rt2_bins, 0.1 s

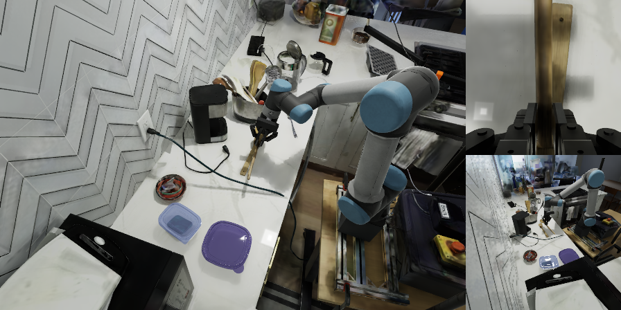R 518 -78 116, 16 25 -96, 98 10 19, 11. Camera 314 770 1093, 23 -59 -78, -93 -37 1

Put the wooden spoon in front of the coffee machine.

0 117 120 120 128 127 126 254
